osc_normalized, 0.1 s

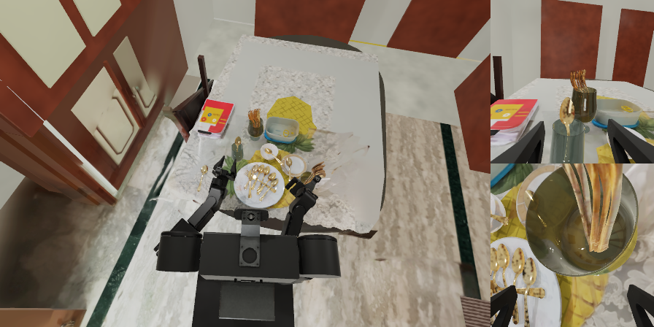R 373 -239 119, 60 -3 -80, -52 -78 -36, 99. L 488 100 178, 94 -26 22, -29 -95 9, 56. Camera -132 13 1248, 49 1 -87, 4 -100 1

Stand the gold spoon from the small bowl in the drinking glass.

[0.000, 0.000, 0.000, 0.000, 0.000, 0.000, -0.98, -0.018, 0.011, 0.003, -0.005, 0.000, 0.001, -0.12]
